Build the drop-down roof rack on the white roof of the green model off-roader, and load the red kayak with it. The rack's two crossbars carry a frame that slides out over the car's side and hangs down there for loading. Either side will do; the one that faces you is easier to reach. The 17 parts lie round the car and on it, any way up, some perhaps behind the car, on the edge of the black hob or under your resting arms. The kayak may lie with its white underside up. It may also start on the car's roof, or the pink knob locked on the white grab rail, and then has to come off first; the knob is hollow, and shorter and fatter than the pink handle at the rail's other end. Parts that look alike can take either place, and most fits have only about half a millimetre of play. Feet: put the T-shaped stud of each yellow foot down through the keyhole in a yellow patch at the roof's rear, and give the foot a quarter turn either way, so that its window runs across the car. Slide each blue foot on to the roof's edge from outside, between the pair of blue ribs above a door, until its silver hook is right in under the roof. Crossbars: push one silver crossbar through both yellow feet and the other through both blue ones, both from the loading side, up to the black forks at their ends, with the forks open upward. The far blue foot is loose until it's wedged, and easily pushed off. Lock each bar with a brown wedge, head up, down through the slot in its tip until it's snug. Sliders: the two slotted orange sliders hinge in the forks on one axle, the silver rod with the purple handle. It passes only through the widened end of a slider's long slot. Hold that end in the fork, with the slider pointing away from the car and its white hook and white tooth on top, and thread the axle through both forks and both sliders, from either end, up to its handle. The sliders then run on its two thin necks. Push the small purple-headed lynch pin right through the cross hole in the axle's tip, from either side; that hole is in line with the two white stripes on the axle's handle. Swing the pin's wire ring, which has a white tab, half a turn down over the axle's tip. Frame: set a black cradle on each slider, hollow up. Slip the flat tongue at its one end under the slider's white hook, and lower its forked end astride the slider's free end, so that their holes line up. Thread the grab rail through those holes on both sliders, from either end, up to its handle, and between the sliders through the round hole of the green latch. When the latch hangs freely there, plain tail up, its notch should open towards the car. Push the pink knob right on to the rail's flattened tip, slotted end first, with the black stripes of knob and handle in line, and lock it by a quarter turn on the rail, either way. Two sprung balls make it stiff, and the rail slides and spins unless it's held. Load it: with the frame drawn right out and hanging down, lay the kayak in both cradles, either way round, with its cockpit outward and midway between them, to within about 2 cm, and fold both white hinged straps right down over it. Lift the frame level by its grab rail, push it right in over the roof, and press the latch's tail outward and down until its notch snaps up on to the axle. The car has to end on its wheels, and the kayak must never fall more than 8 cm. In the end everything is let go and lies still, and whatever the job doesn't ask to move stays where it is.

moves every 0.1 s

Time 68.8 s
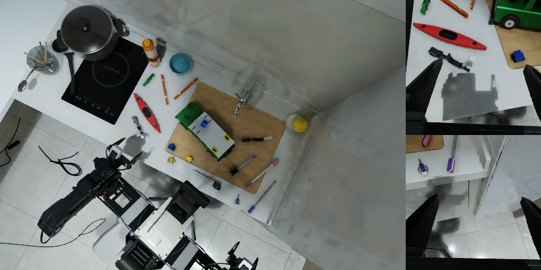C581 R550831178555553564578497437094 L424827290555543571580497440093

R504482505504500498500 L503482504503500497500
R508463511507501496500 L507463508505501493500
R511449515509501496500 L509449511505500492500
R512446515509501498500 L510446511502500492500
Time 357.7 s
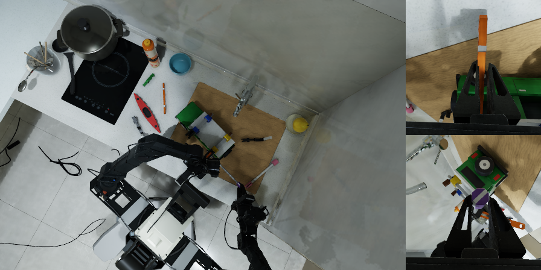C581 R542826246494553584450572451017 L494839266501600500430501572008

hold
hold
R498500502
R496501504
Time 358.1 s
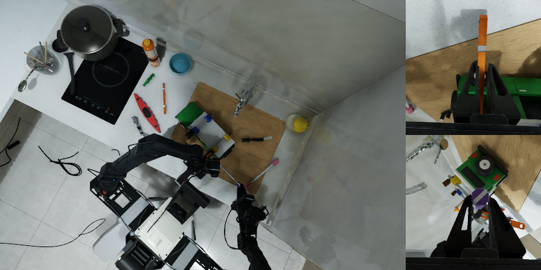C581 R542825246494553585450572452017 L494839266501600500430501572008

R495500505
R495501505
R496501503
R498501501
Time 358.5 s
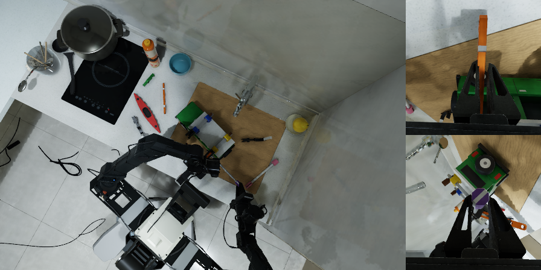C581 R541825248495553585450572452017 L494839266501600500430501572008

hold
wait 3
R497501503
R495501505
R495501504
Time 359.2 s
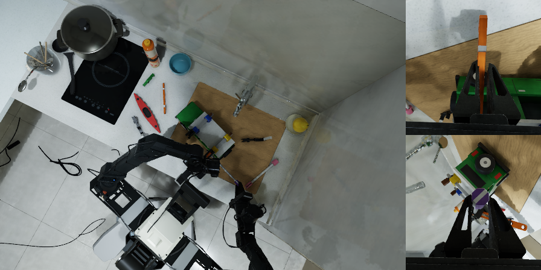C581 R540826248495553584450572452017 L494839266500600500431500572008

R495501504
R495500505
R496500504
R497500502
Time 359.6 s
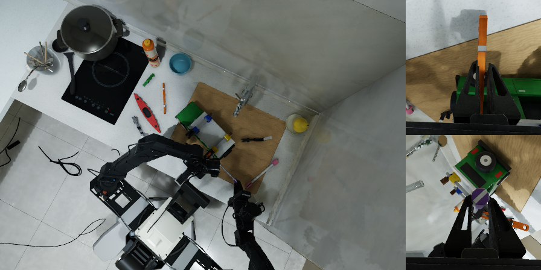C581 R539826250495553584450572452017 L494839266500600500430500572008

hold
hold
hold
R494500506
R489501512
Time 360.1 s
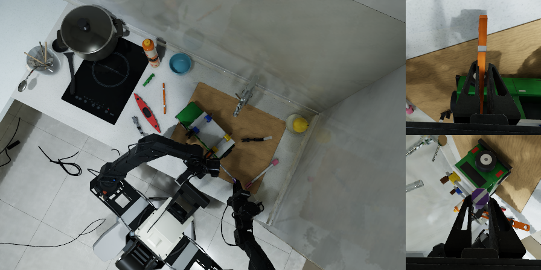C581 R537826251495553584450572452017 L494839266500600500430500572008

R481501519
R479501522
R483501517
R486502514
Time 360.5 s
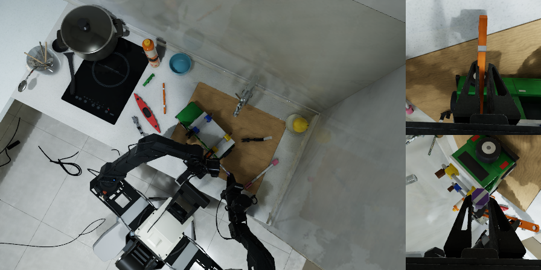C581 R531826258494553584450572451017 L494839266500600500430500572008

R488501512
R488501512
R491501510
R493501507
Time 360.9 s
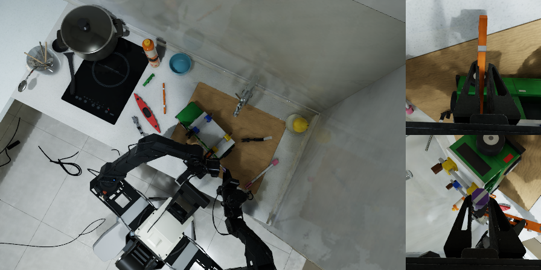C581 R527826262494553585450572452017 L494839266500600500430500572008

R495501506
R495501506
R495501506
R495500505
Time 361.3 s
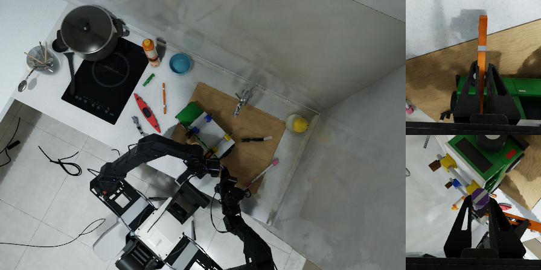C581 R525826265494553585450572452017 L494839266500600500430500572008

R495500505
R497501503
hold
hold
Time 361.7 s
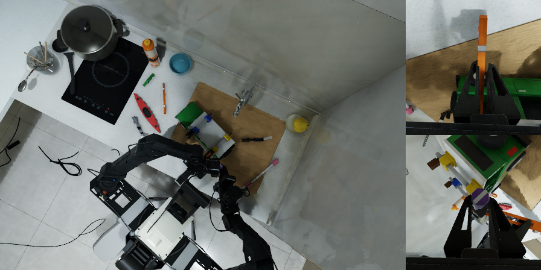C581 R524826266494553585450572452017 L494839266500600500430500572008

hold
L502504502504500496493
L505507503508500492493
L505508504510500490493
L505508504509500489493
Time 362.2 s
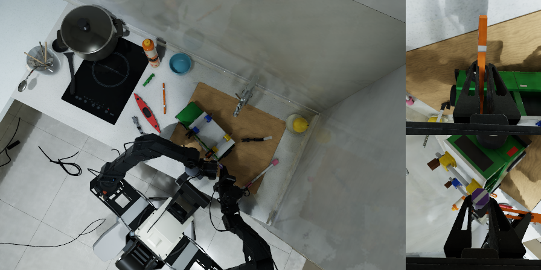C581 R524826266494553585450572452017 L496842267510599511430499572008

L503504502505500493514
L501501501501500498513
L500500500500500500509
hold
